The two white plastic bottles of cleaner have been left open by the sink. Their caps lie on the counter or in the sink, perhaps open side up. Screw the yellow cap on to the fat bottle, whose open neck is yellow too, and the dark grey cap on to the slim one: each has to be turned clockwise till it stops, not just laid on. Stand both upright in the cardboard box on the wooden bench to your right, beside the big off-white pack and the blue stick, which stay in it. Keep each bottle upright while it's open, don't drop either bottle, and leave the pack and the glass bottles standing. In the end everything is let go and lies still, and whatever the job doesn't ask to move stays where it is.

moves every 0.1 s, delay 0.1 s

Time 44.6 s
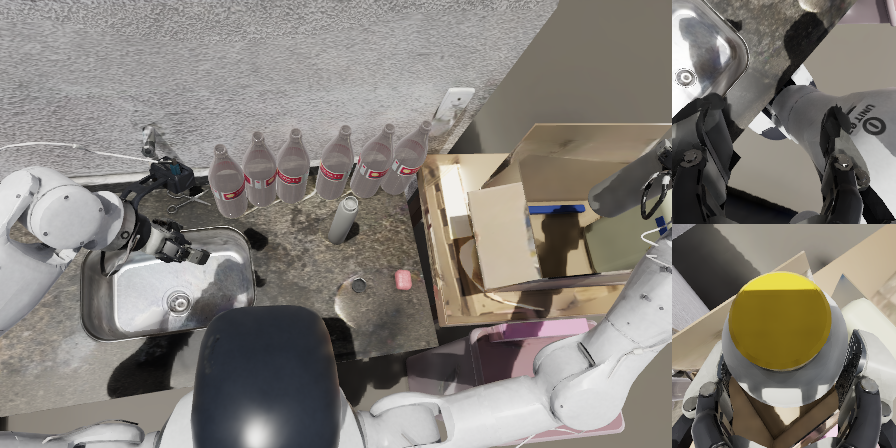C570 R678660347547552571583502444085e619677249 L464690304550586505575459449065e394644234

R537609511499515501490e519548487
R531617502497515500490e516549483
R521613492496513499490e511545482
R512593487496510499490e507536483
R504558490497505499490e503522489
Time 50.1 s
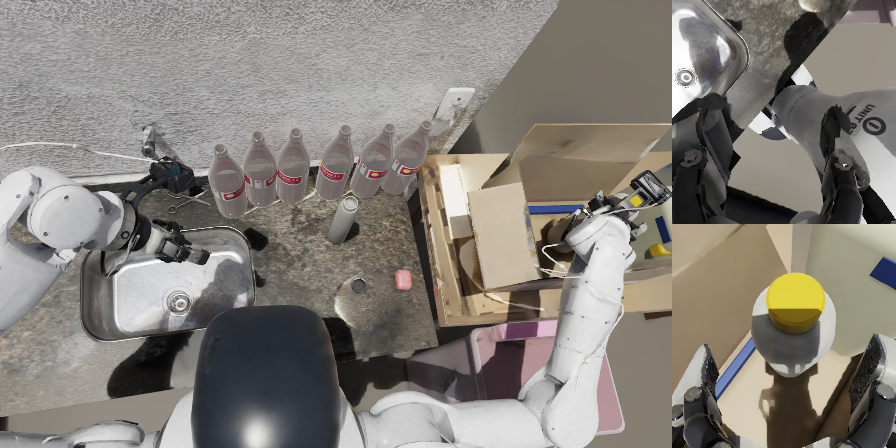C570 R689714342567553553563499422107e629707238 L464690304550586505575459449065e394644234

R480456487
R488473492
R496489498
hold
hold
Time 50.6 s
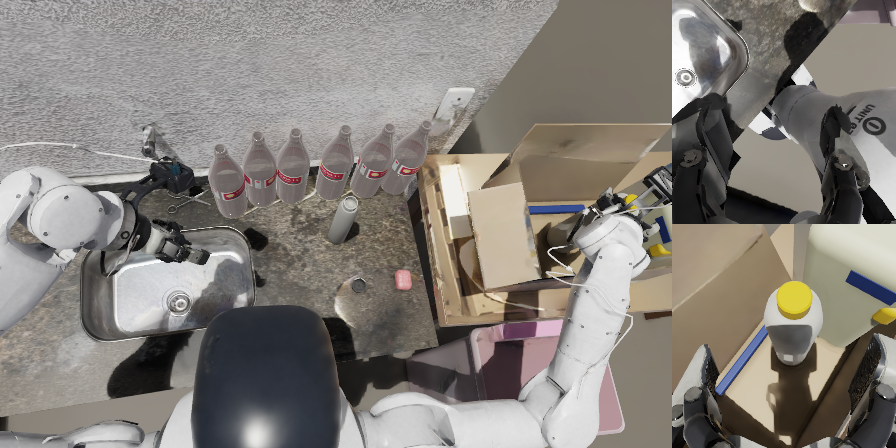C570 R683701338566552554563500422107e629707238 L464690304550586505575459449065e394644234

hold
R492497505500498499500e500499500
R469488519500492498500e500493503
R436479536499483497500e499484508
R402475548498474495500e498476512
R373482548495468494500e496471516
R349496539490463493500e493467520
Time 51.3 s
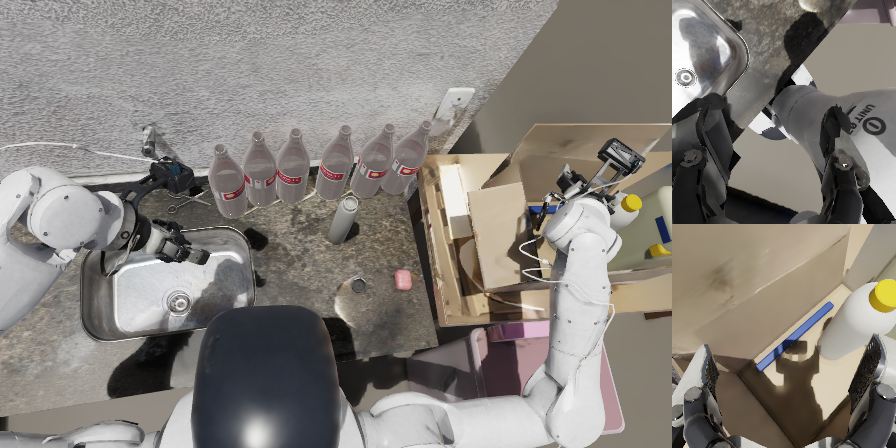C570 R651695352550551570582496443107e628700241 L464690304550586505575459449065e394644234

R332516521485460493500e490466525
R398515506490476495500e493480516
R400528490488476494500e491480516
R368550470481467493500e486474522
R406537474486476493500e489481517
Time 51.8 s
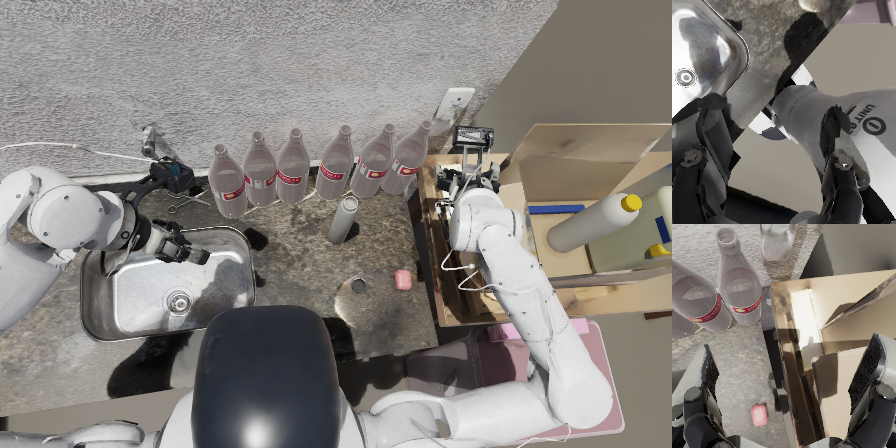C570 R584704354513565575598482499107e623687250 L464690304550586505575459449065e394644234

R424542461485478493500e488484517
R410559437478473492500e484481522
R412569418475470489500e480479526
R442558423479476490500e483484521
R466542437484482492500e486489516
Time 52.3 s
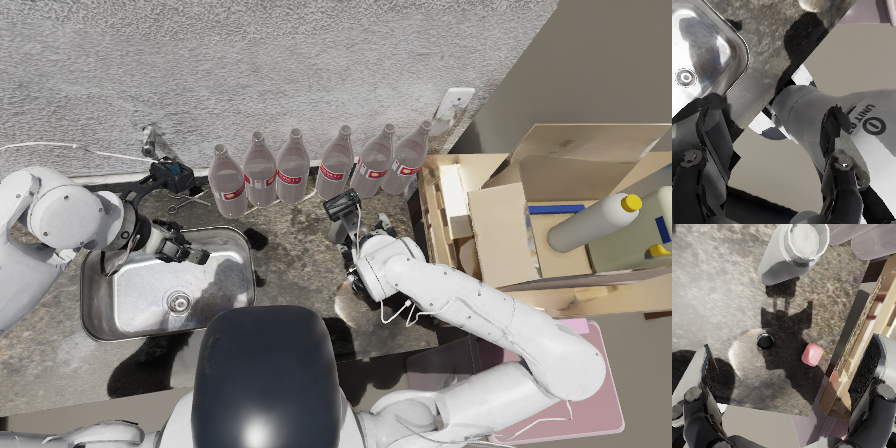C570 R541732323495587548583477550107e616677260 L464690304550586505575459449065e394644234

R483524461490489495500e491494510
R493509486496496498500e495497505
R498502497
hold
hold
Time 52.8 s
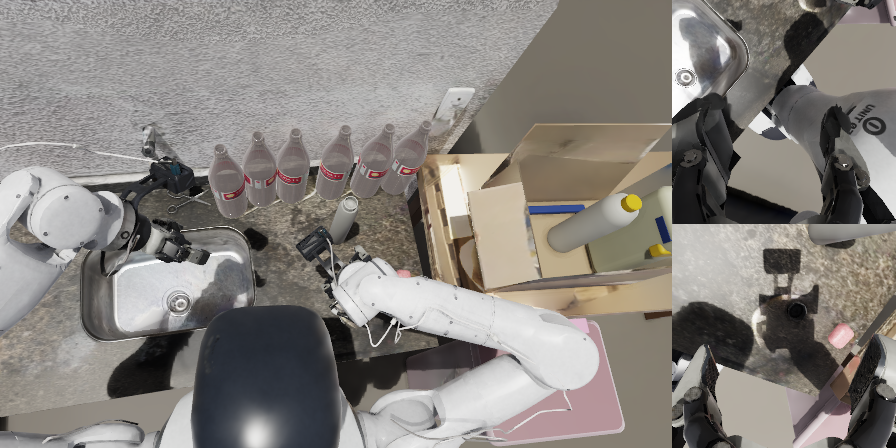C570 R535741309495593537575479563107e612675264 L464690304550586505575459449065e394644234

hold
R500502502500499499500e499500501
R502510506498497499500e500504504
R506521510495494499500e501509507
R511533513492492498500e502514509
R515544513490491497500e502518511
R520552509488490497500e502520511
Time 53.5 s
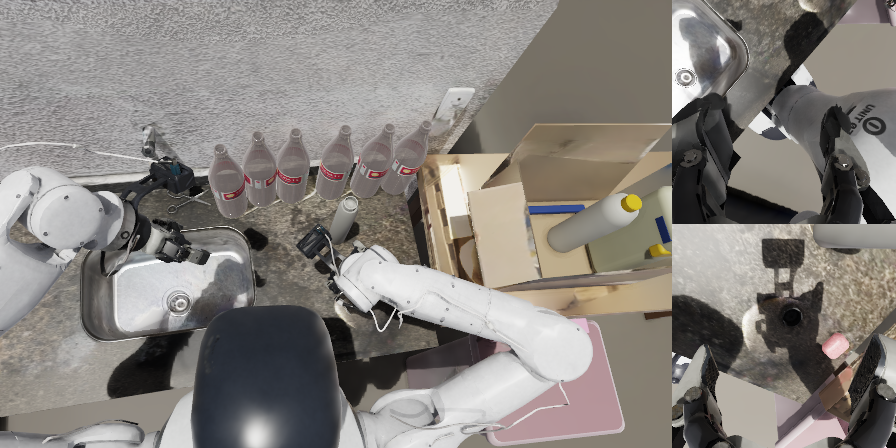C570 R538750314495595530566481573107e612679266 L464690304550586505575459449065e394644234

R524558503487489496500e503521509
R527559497486489496500e503522508
R528557491486490496500e503521506
R527550489488492497500e502518504
R522540487490493498500e502513502
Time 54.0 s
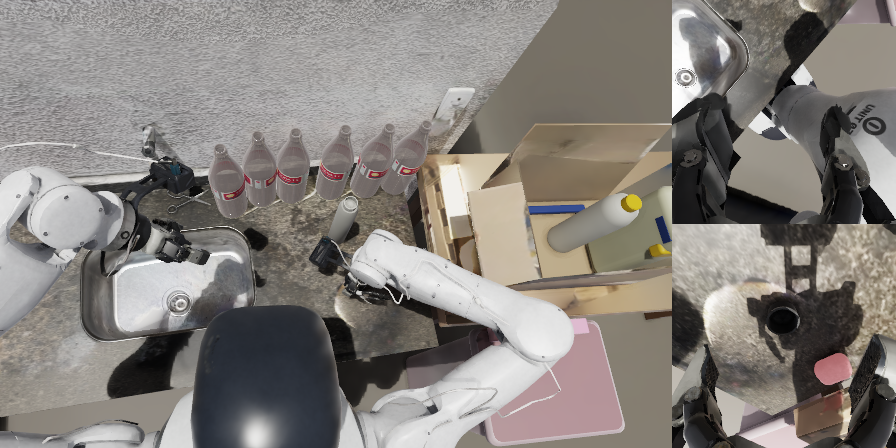C570 R549777314498600508548494588107e613688270 L464690304550586505575459449065e394644234

R514525491494496499500e501508501
R506510496e500504501
R502502499
hold
hold
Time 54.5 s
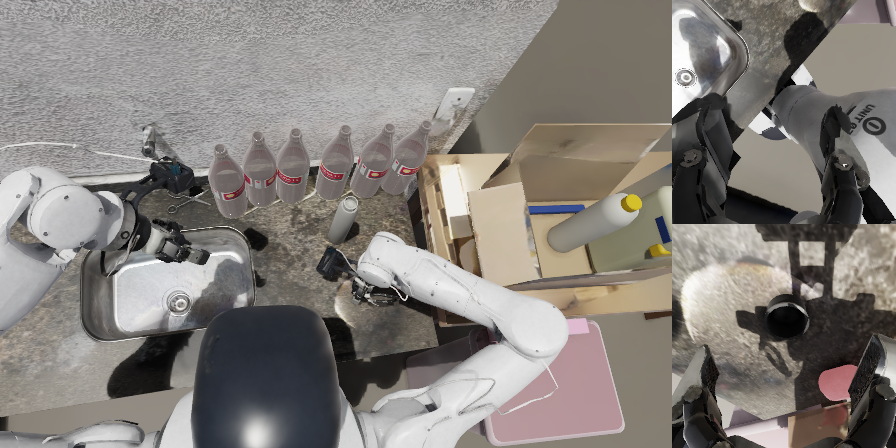C570 R554785311500600500543500590107e614692271 L464690304550586505575459449065e394644234

hold
R500507500500500500460
R499513501500500500460
R500511500499500499472
R500511500499500499492
R499513501
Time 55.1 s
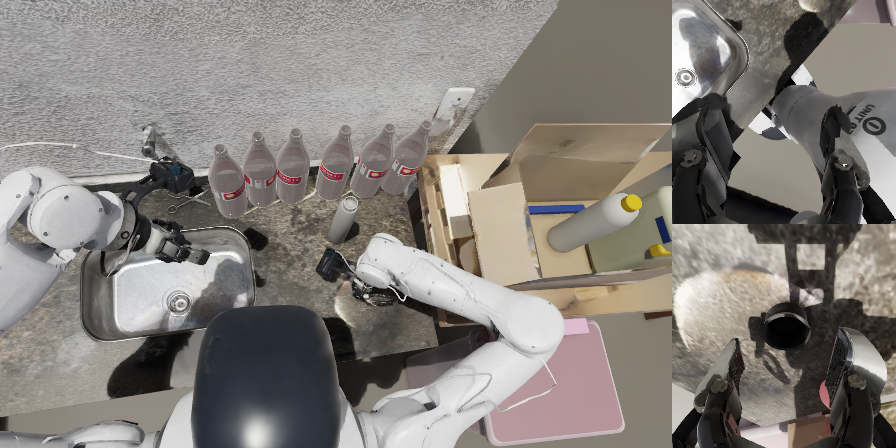C570 R554789312500600500543500590067e613692272 L464690304550586505575459449065e394644234

R499512500
R499505500500501500460
R500501500500501500460
R500500500500500500460
R500500500500500500463
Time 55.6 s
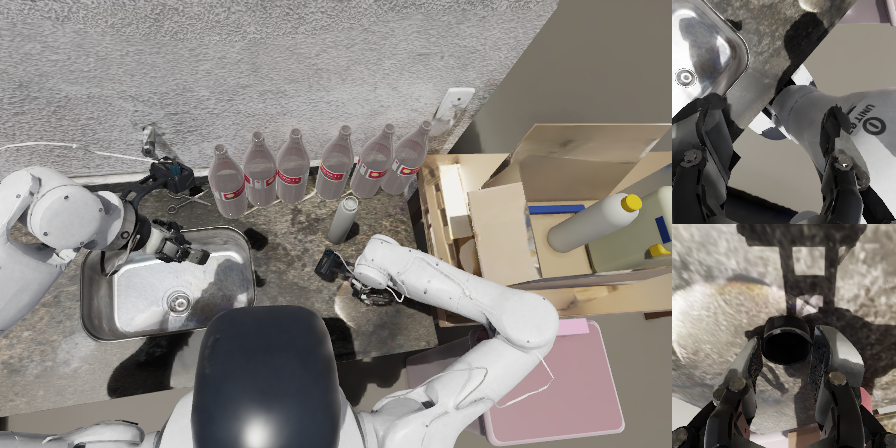C570 R554792312500600500543500590038e612693274 L464690304550586505575459449065e394644234

R500500500500500500463
R500500500500500500463
R500485500
R500471500
R491473503505499508490
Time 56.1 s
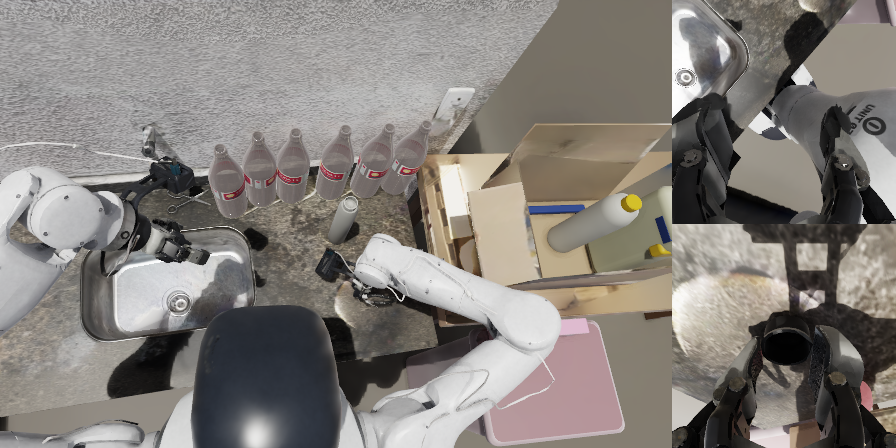C570 R554789311500600499543501590038e613693272 L464690304550586505575459449065e394644234

R484482503508499515490
R483487500508500518490
R482487501509500518490
R483487501509500518490
R483487501508499518490
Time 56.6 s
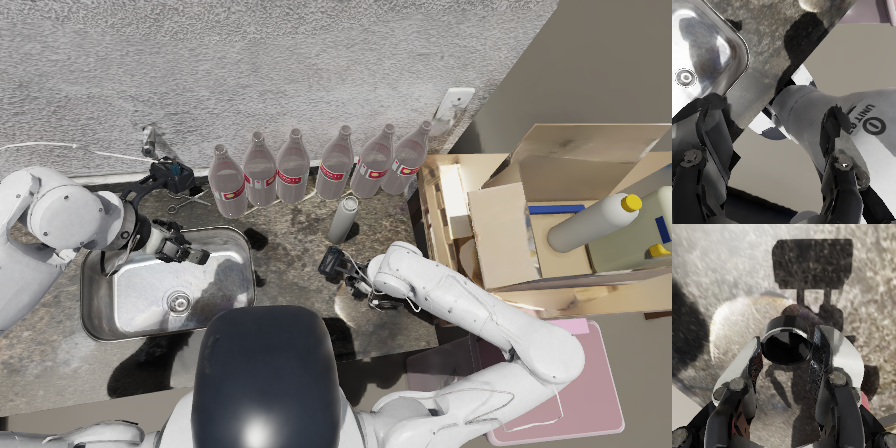C570 R546781312473596511542501591038e622697259 L464690304550586505575459449065e394644234

R483487501508500518490
R483487501509500518490
R483488499508500517490
R484490498507500517490
R491495498504500510490
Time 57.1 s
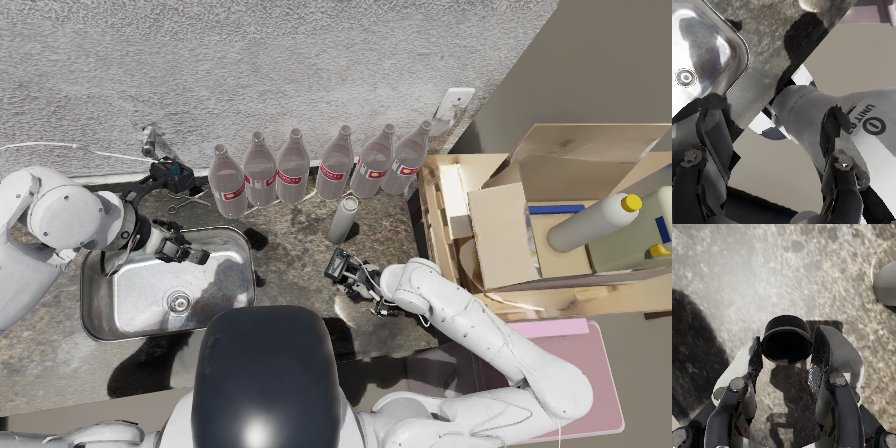C570 R537774313444579524541501591038e627706245 L464690304550586505575459449065e394644234

R499500498
hold
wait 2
R499498501501499501490e500501499
R498495504503500504490e501502496
R498491509505501507490e501504491
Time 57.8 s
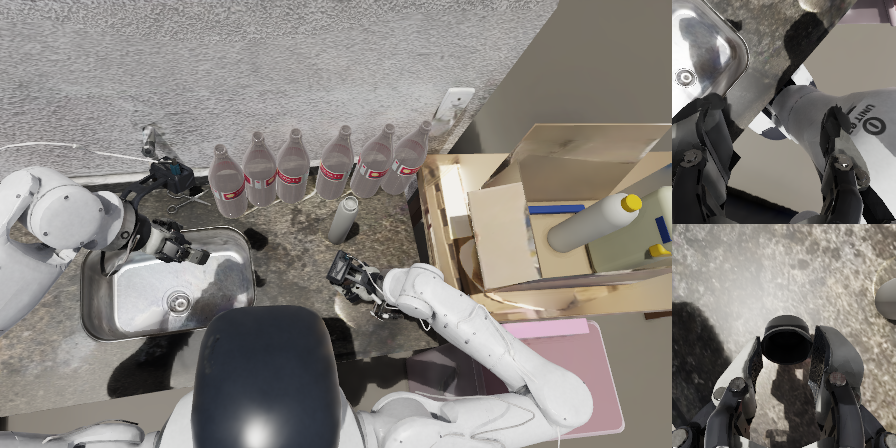C570 R535773312438574526540502591038e628708241 L464690304550586505575459449065e394644234

R499487512507502510490e501507488
R498481514509502514490e501510484
R498476514510502517490e500513482
R498473514511502518490e499516481
R498467512512502520490e498519481
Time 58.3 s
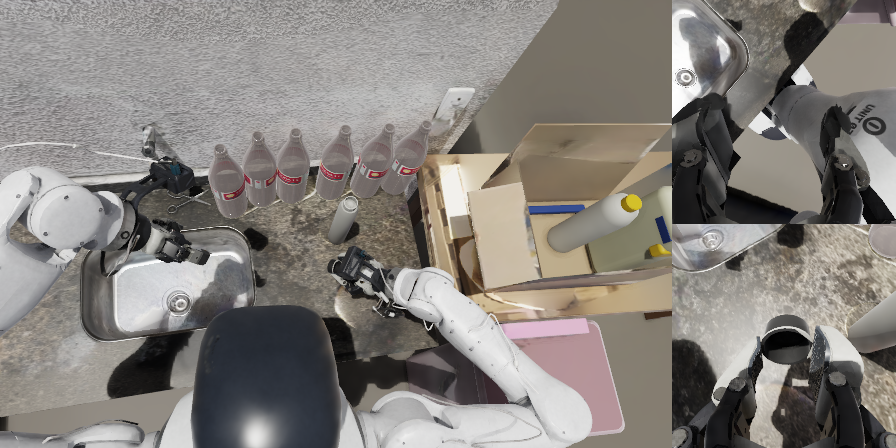C570 R533763318423552537542499591038e628713234 L464690304550586505575459449065e394644234

R498463508512501522490e497521481
R498462503512500524490e495523483
R499462499512499524490e494525485
R500462495512498524490e492526487
R501462493511498524490e491525490
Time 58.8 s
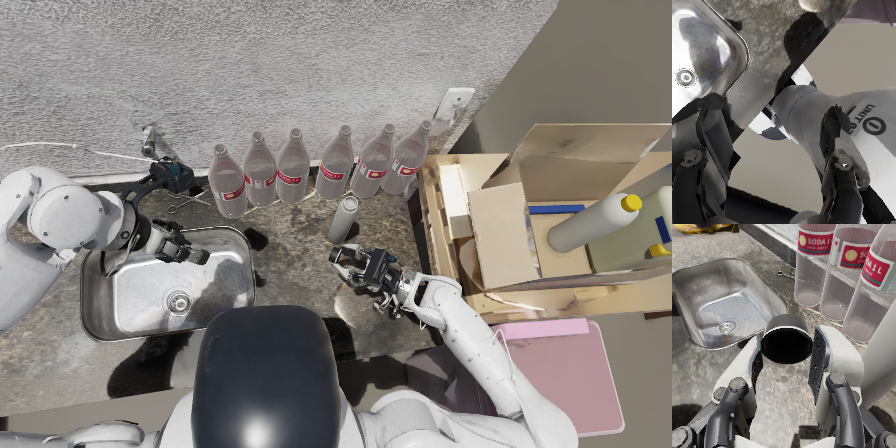C570 R531743319409506542542498591038e627724225 L464690304550586505575459449065e394644234

R502465491510497523490e491524492
R503469490509497520490e491523494
R504474490507497518490e491520496
R504478491505497515490e492516497
R504485493504498511490e494512498
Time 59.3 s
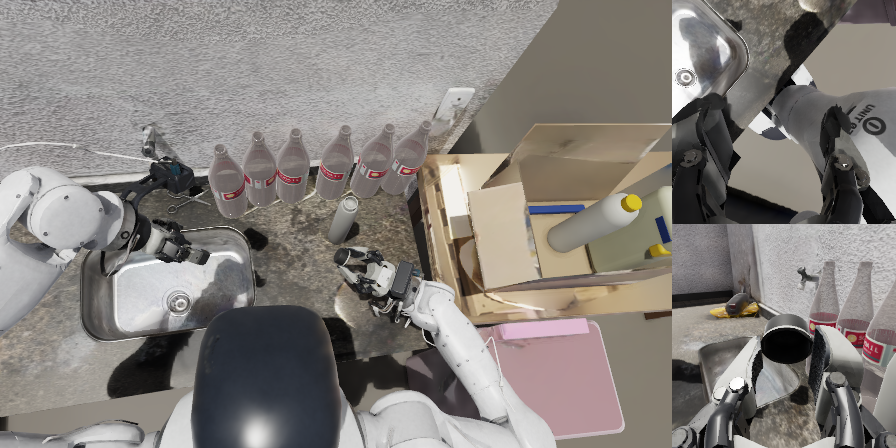C570 R532727313412466534537499593038e622735222 L464690304550586505575459449065e394644234

R503491496503499506490e496507499
R501498499e499503500
hold
hold
hold
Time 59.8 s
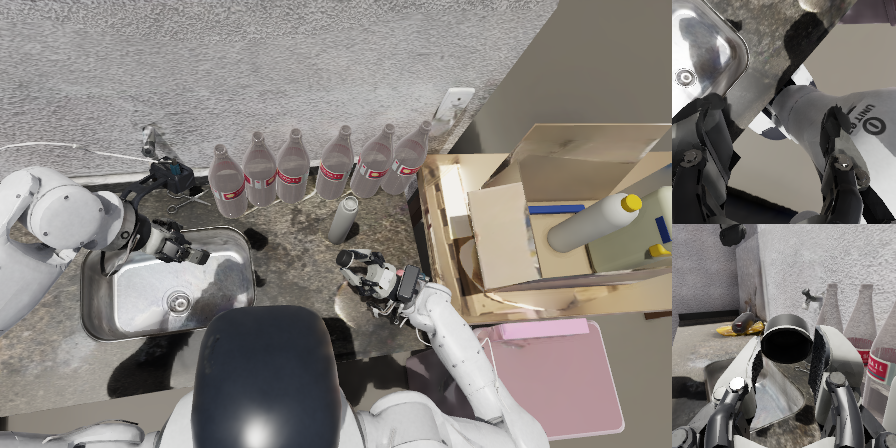C570 R533723312415458532535499594038e621738221 L464690304550586505575459449065e394644234

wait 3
L503502502e501500503
L512506506498500498500e505500511
L524512511495501496500e510500523
L536520514493502495500e516502535
L547527516491503493500e520507544
L556532514489503491500e523513550
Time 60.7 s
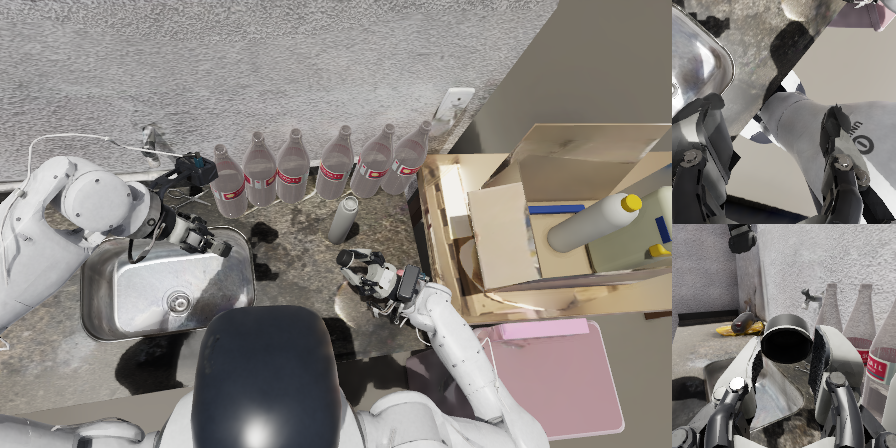C570 R533724312415458532535499594038e621738221 L476695309556583498571450451065e398646244

L563537512487502490500e525520554
L568539506485502488500e527528555
L569539501484502487500e528535553
L568537496483501486500e528540548
L564533492483500486500e526543542
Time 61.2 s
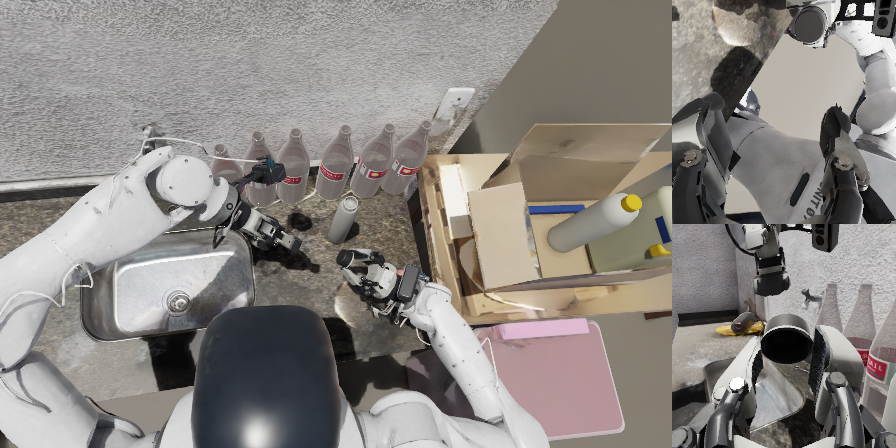C570 R533724312415458532535499594038e621738221 L509713315573565479556426464065e410658270

L557527490484499488500e524543534
L548520490486499489500e520538526
L536514492489499492500e516530518
L521509496493499495500e510519510
L509503498497499498500e504508504
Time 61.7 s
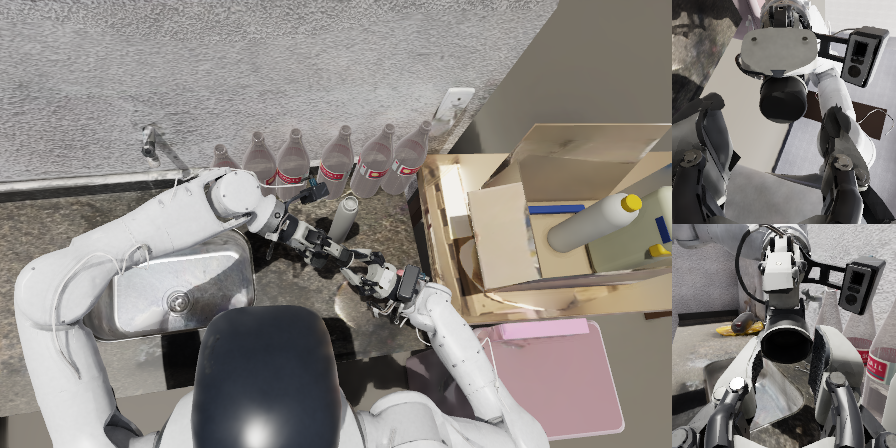C570 R533724312415458532535499594038e621738221 L533723311584544468541410483065e419675284

L502500500
hold
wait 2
L502500500
L503499500
L503500500500500500460
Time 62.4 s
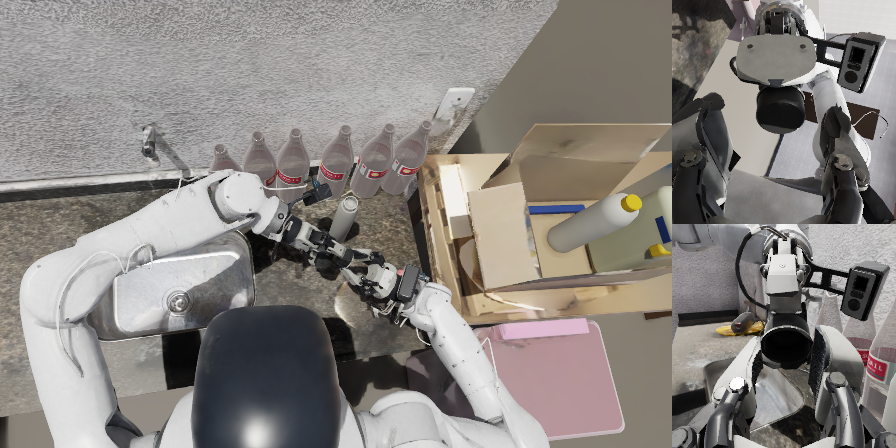C570 R533724312415458532535499594038e621738221 L534723311585543468540410485065e420676285

L502500500500500500460
L501500500500500500460
L500501500500500500464
L500501500500500500464
L500500500500500500464
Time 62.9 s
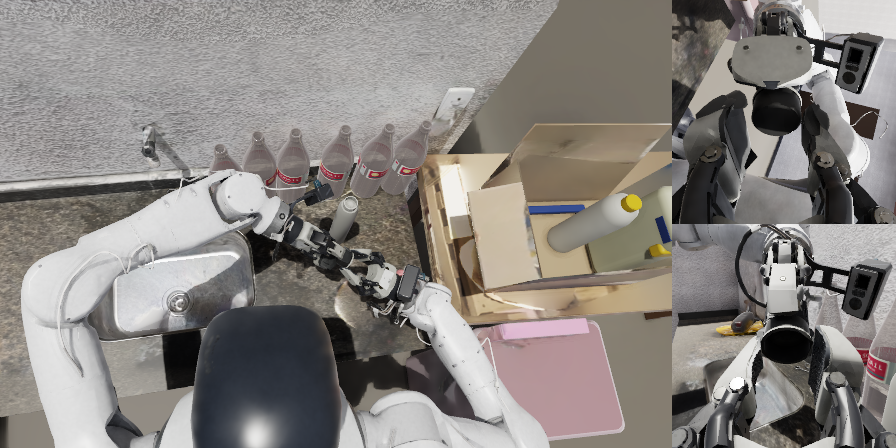C570 R533724312415458532535499594038e621738221 L535723311585542468540409485037e420676285

L500501500
L500501500
L500500500
L500500500
R500500500500500500540
R500500500500500500540
R500500500500500500540
R500500500500500500540
R500500500500500500540
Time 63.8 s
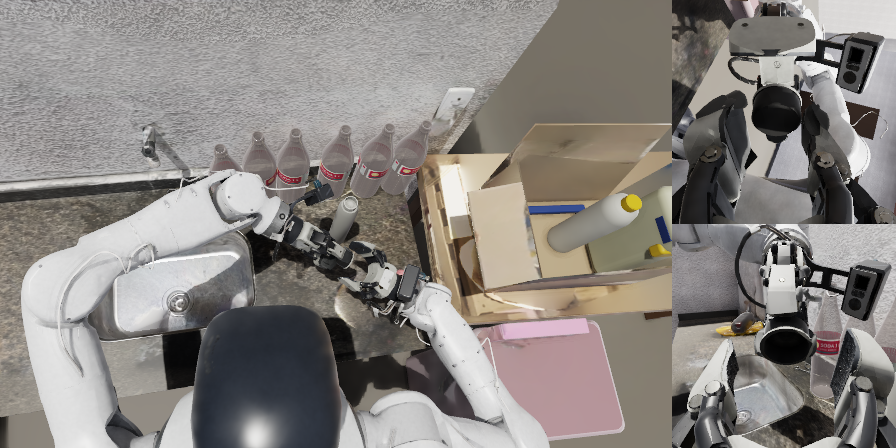C570 R533724312415458532535499594083e621738221 L535723311585542468540409485037e420677285

R500500500500500500530
R500500500500500500514
hold
hold
hold
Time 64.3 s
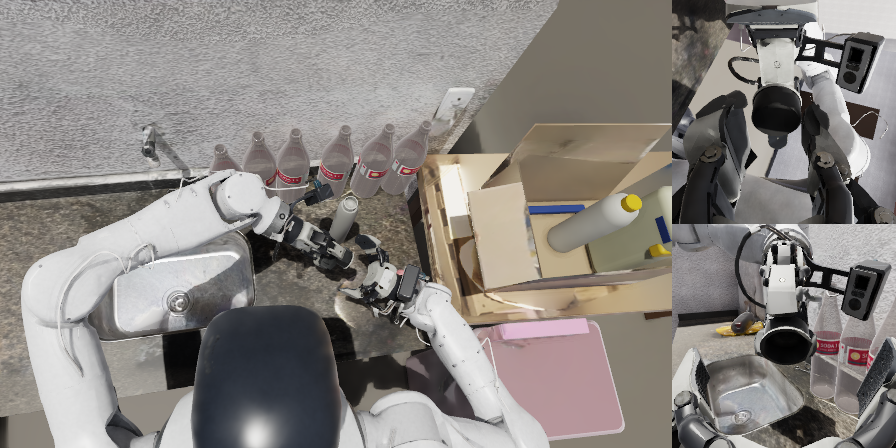C570 R533724312415458532535499594120e621738221 L535723311585542468540409485037e421676285

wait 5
L499501498501501502490e503497499
L496504493503503510490e507487496
L491507488505504519490e514473491
L484506486508504526490e519461484
L474506488511503533490e523453476
L466501492513500537490e526451469
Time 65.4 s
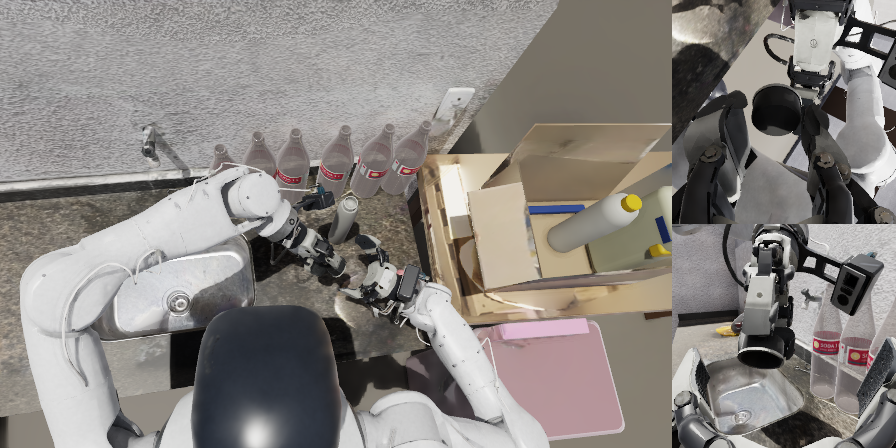C570 R533724312415458532535499594120e621738221 L529727306565569468565428478037e427665280

L460494497514495537490e527452463
L458487501515491535490e526456458
L459482503515488531490e524463458
L465479503513487525490e521471461
L472481502511489518490e516479468
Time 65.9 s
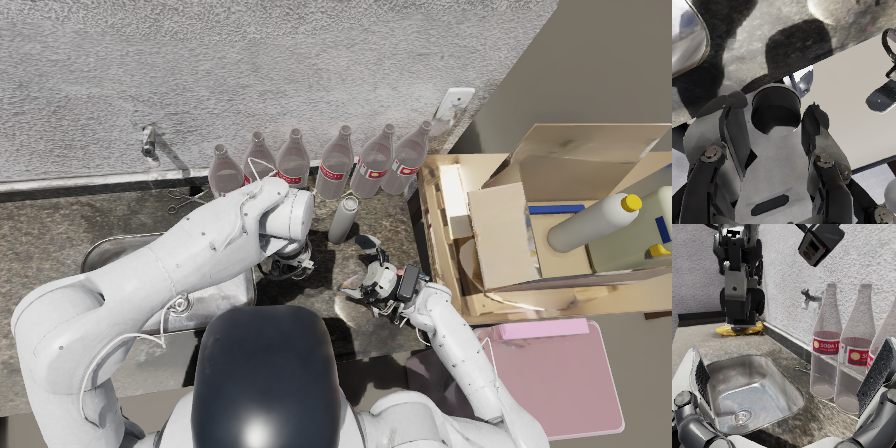C570 R533724312415458532535499594120e621738221 L509723305513599491597485482037e440644264

L483488501507493511490e510488480
L493495500503497504490e504495491
hold
hold
hold
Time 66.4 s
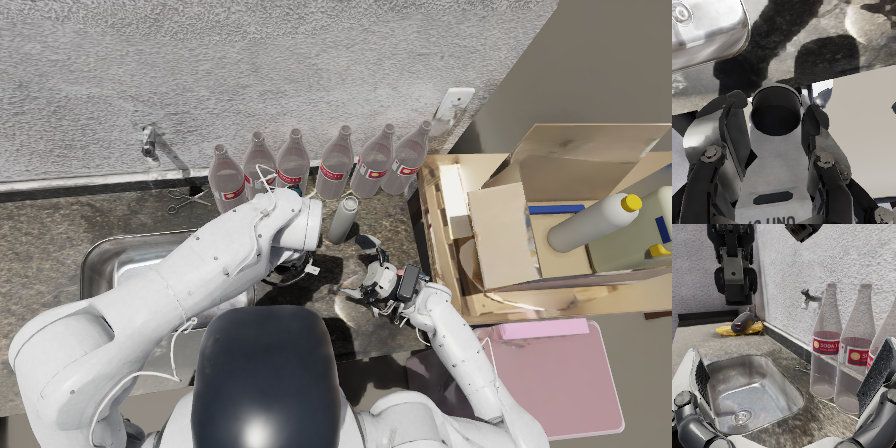C570 R533724312415458532535499594120e621738221 L503719306500600500600500490036e444639256

hold
R500504504499502498500e501499500
R501516513496507494500e502495499
R503532523492512488500e505489498
R507546530489516483500e507484499
R514555532486519480500e508482500
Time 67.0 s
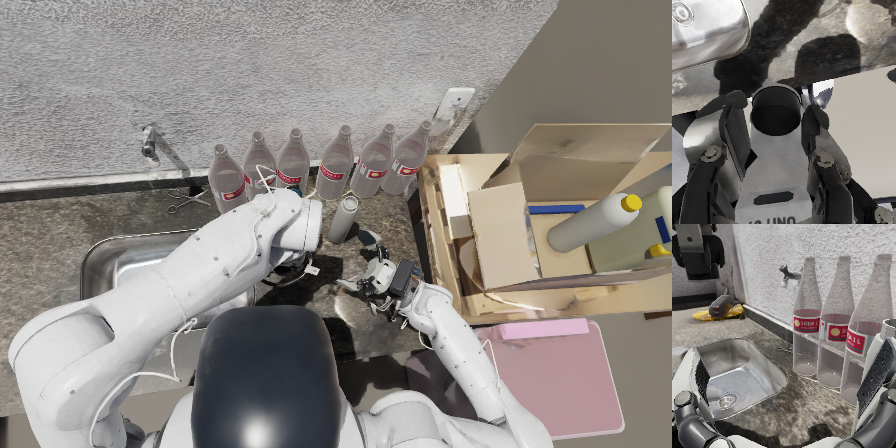C570 R534733320416471546548501588120e622735221 L503719305500600500600500490036e444639256

R521561529484520480500e508481500
R525561522483518481500e507481502
R525555514484516483500e506484503
R522542508487512487500e504487503
R513526503492507492500e503492502
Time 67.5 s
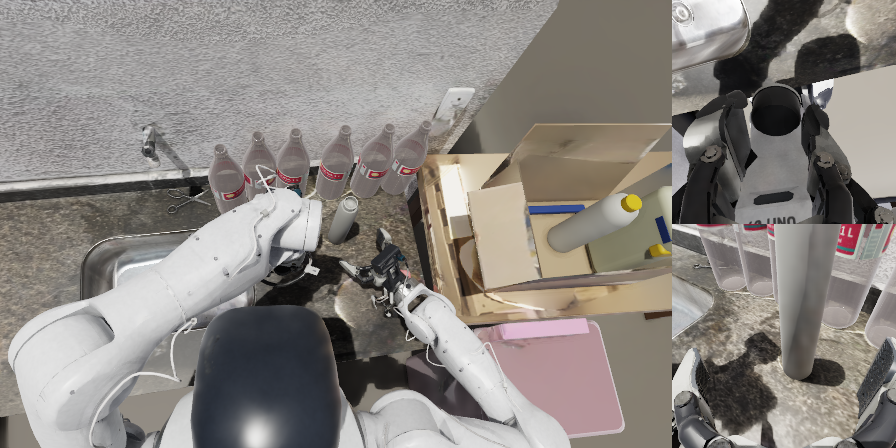C570 R546762333435514574575500566120e625727221 L503719305500600500600500490036e444639256

R505510501497503497500e501496501
R500502499
hold
hold
hold
